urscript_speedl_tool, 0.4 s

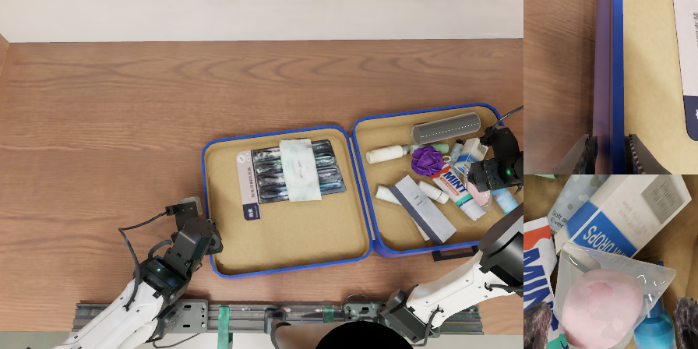R 520 840 303, 1 96 27, 97 -7 22, 76. L -142 870 189, 16 75 64, 94 -31 12, 15. Camera 914, -2 94 34, 100 2 0

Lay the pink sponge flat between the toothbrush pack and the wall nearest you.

speedl(in_tool([-0.002, 0.002, 0.017, 0.00, 0.01, 0.00]), a=5) # right
rq_move(53) # right
speedl(in_tool([0.000, 0.000, 0.000, 0.00, 0.00, 0.00]), a=5) # left
rq_move(235) # left
